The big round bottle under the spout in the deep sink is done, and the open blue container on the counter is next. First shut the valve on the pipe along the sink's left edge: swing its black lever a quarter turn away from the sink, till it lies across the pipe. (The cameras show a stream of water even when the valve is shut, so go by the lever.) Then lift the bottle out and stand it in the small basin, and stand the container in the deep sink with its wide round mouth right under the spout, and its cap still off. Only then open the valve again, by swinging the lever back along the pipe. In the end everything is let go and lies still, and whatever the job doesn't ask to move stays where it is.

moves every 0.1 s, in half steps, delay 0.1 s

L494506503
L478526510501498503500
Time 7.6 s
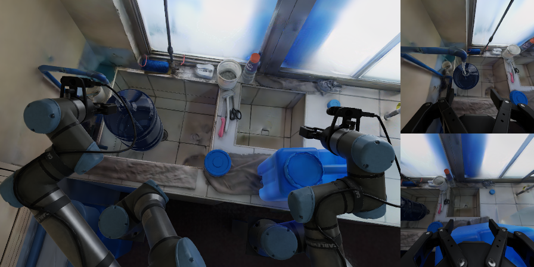C573 R596712316506588547599500489088 L415710337506588548599499490087

L456556521499498506500
L434590527499496511500
L419616530497496514500
L409636522496494516500
L407652514496492516500
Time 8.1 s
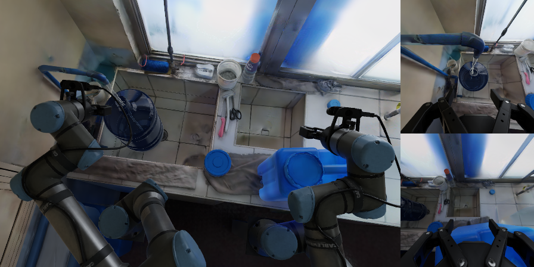C573 R596712316506588547599500489088 L403727342498588547600506492087

L410662500496492516500
L420664487495492518500
L434658471495492518500
L447648460495492518500
L461634452494492515500
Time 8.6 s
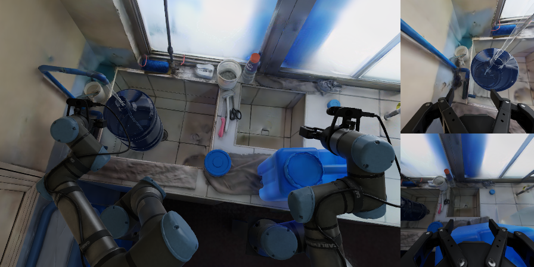C573 R596712316506588547599500489088 L385762340484589544598519498087

L473616450494494515500
L483592453494494510500
L491568460497496510500
L494540474497496505500
L498518487
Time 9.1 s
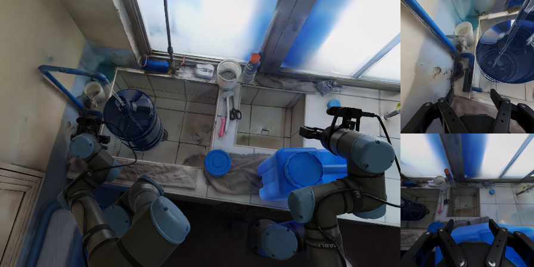C573 R596712316506588547599500489088 L380784330474588539596528501087

L498504499
hold
hold
hold
hold
L499504502499500502460
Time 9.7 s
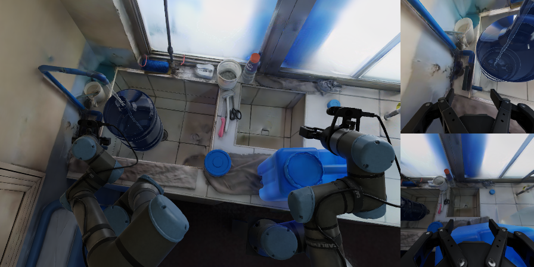C573 R596712316506588547599500489088 L380786329473588539596529502087

L498510503496500502460
L499520506493500505460
L498528508492498507460
L497530510491498508460
L496530511491498508460
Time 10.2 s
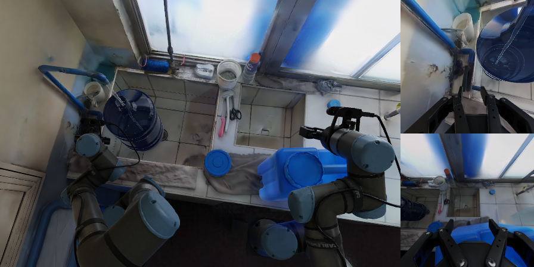C573 R596712316506588547599500489088 L379789330470589535595532501040

L497530510489498507468
L496530511491498508484
L497530510491498508492
L496530511491498508500
L491526508492498507500
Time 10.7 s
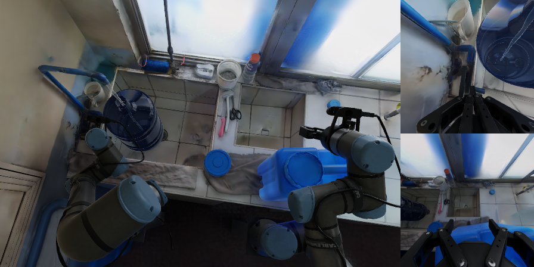C573 R596712316506588547599500489088 L379796333463589527592538500001

L486522508493498505500
L479512504
L474506506
L467500502
L466500503
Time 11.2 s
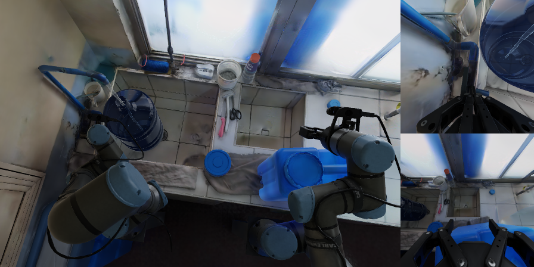C573 R596712316506588547599500489088 L375800334460589523591541499001

L466498503
L466500503
L468500504
L468500507
L470498513
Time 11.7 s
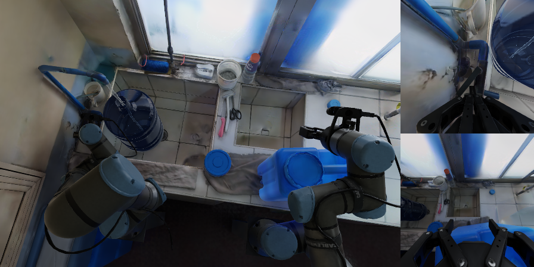C573 R596712316506588547599500489088 L367800335461589523591541499001

L472500516
L475500520
L476500521
L481500521
L487500523
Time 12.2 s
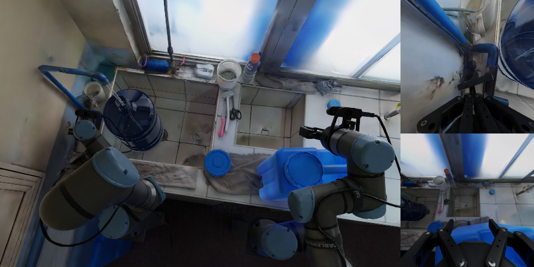C573 R596712316506588547599500489088 L362799338460589523591541499001

L494500522
L497500521
L500500516
L500500512
L502490501
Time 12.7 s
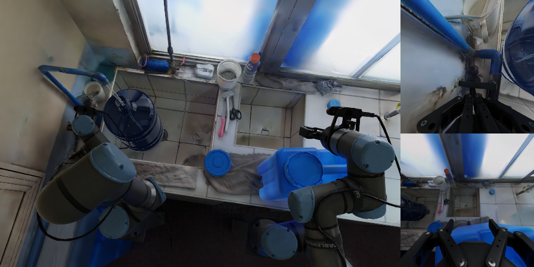C573 R596712316506588547599500489088 L360799343460589523591541499001

L501482494
L507448492
L510424494
L512414500
L511428501
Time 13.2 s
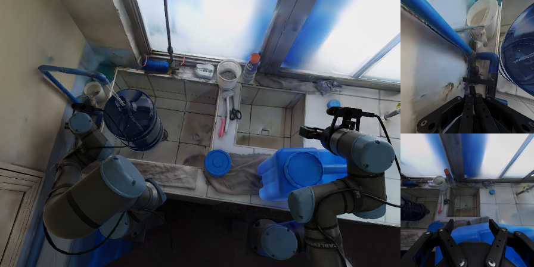C573 R596712316506588547599500489088 L362790342461589523591541499001

L508460502
L503480502
hold
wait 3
R503496495500492500500
R508492491500484500500
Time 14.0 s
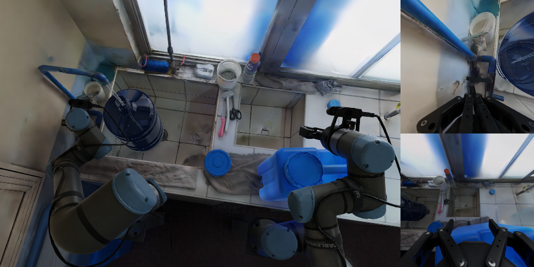C573 R596712316505588547599500489088 L363783342461589523591541499001

R515482481498470499500
R521476475498462499500
R524474470498454499500
R523476472500454500500
R523474472498454499500
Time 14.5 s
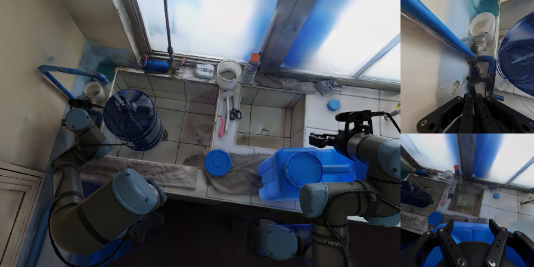C573 R600708311494588546599499515088 L363783342461589523591541499001

R523474472498456499500
R524474470498454499500
R523476472500454500500
R523476472498454499500
R523476472499456497500
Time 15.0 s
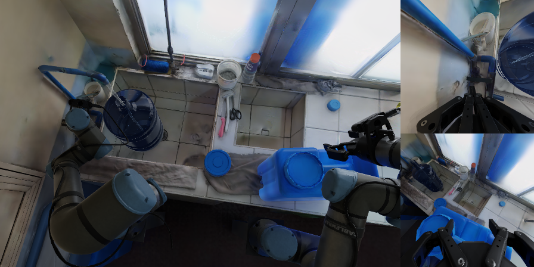C573 R605702305478589540587499549088 L363783342461589523591541499001

R524474470499456497500
R524474470500456500500
R524474470498454499500
R523476472498454499500
R523474472498454499500
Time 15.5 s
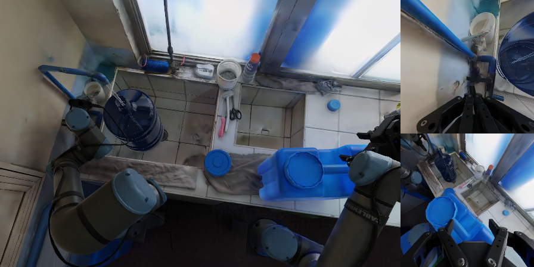C573 R610697298467590530565499576088 L363783342461589523591541499001

R524474470498456499500
R524474470498456499500
R524476470498454499500
R526476471498454499500
R526476471498454499500
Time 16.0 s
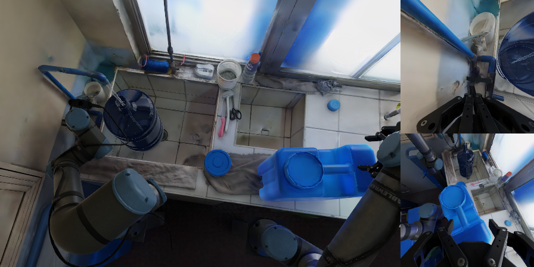C573 R616691291460590515534500594088 L363783342461589523591541499001

R527476469500456500500
R524476470500454500500
R521480475500464500500
R515484481499470497500
R510492490498486499500
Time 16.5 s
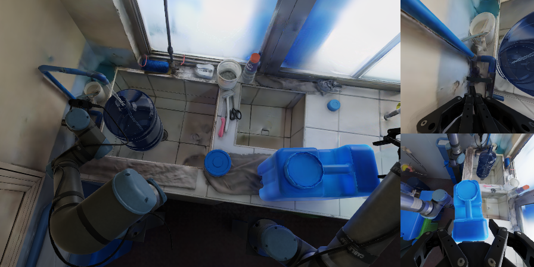C573 R621686285457590501502500600088 L363783342461589523591541499001

R505496496500494500500
hold
hold
hold
hold
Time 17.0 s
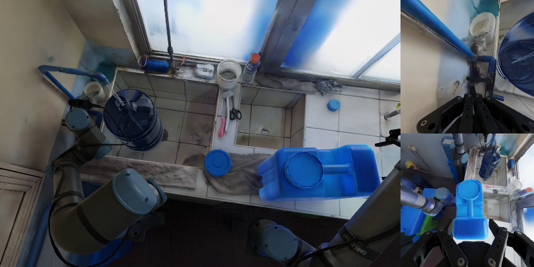C573 R622685284457590499498500600088 L363783342461589523591541499001

L514492503504504498540
L526484508511508493540
L552470514521516484540
L565464516526520478540
L576456520527522476540
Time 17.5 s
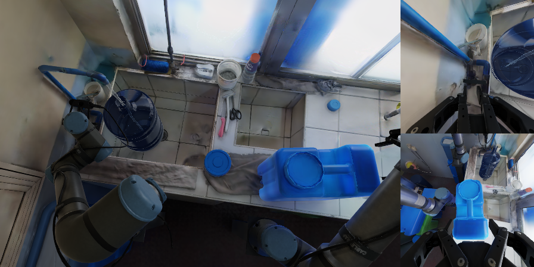C573 R622685284457590499498500600088 L369779344468589533593535497034

L574454519527522476540
L574454519527522476536
L575454518530522476522
L576454520528522475509
L577454519528522475500
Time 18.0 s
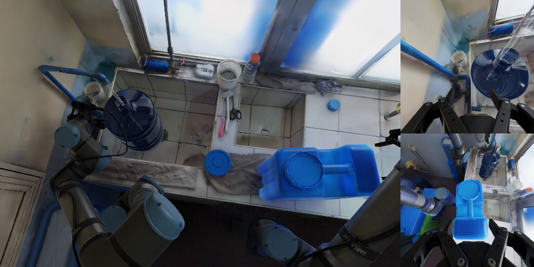C573 R622685284457590499498500600088 L385768349492583556597519486087

L576454520528524475500
L575454518530522476500
L574452519530522476500
L575452518530522476500
L562462517523520481500
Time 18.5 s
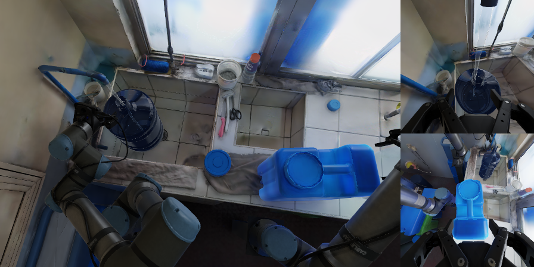C573 R622685284457590499498500600088 L403758353518567572596506472088

L547472511518514485500
L522488506508506493500
L511494501505502496500
hold
hold
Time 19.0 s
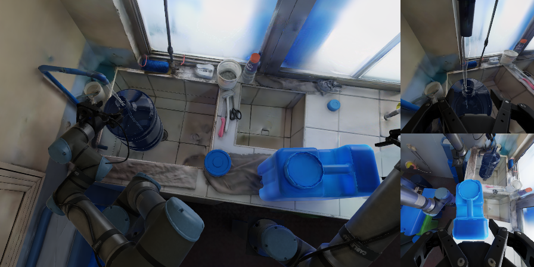C573 R622685284457590499498500600088 L410753355529557577593501464088

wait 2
L498504503
L497514510
L494526519
L493540528
L492552534
